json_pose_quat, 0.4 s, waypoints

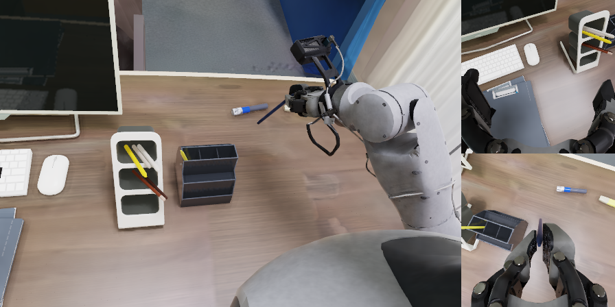R 510 -109 314, 72 28 -63, 34 -94 -4, 6. L 354 448 365, 76 -32 -56, -36 -93 3, 121. Camera 20 205 835, 55 -25 -80, -18 -97 18
{"right": {"position": [0.510, -0.109, 0.314], "rotation": [0.090, -0.892, -0.147, -0.418], "gripper": 0.006}, "left": {"position": [0.354, 0.448, 0.365], "rotation": [0.099, 0.870, -0.157, 0.458], "gripper": 0.121}}

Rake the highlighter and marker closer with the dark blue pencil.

{"right": {"position": [0.538, -0.154, 0.292], "rotation": [0.064, -0.900, -0.097, -0.420], "gripper": 0.000}}
